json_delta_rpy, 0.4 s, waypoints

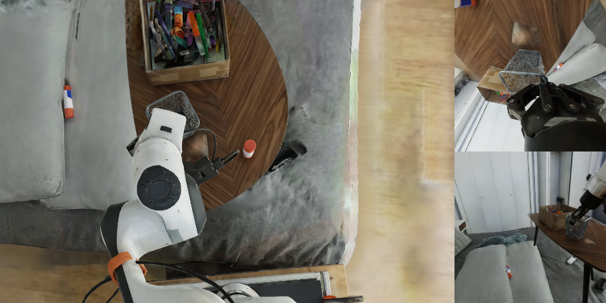R 438 149 112, 50 11 -86, -39 91 -11, 5. Camera 186 17 1131, 18 -2 -98, -9 -100 1

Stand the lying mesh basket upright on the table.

{"arm": {"position": {"x": -0.2, "y": -0.6, "z": -13.0}, "rotation": {"roll": 0.1, "pitch": -0.1, "yaw": -0.1}, "grip": 0.00}}
